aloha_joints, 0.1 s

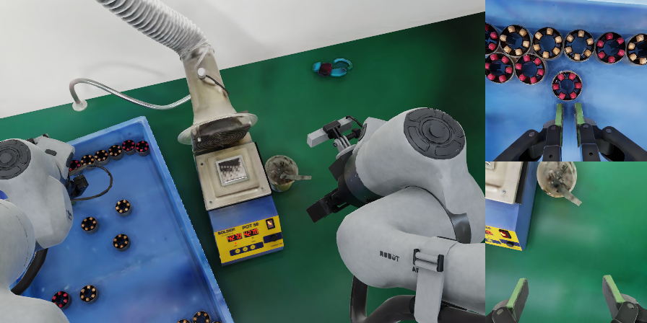R joints 6 -11 4 -154 4 157 -5, 459 -223 173, 23 5 -97, 25 -97 1, 90. L joints -11 40 11 -109 -8 164 -10, 691 313 17, 27 6 -96, 27 -96 1, 18. Camera 184 39 893, 49 -14 -86, -28 -96 0
[-0.197, 0.704, 0.191, -1.906, -0.141, 2.870, -0.171, 0.19, 0.110, -0.184, 0.073, -2.686, 0.067, 2.735, -0.096, 1.00]

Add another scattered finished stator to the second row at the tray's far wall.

[-0.182, 0.752, 0.198, -1.806, -0.127, 2.827, -0.160, 0.20, 0.110, -0.184, 0.073, -2.686, 0.067, 2.735, -0.096, 1.00]
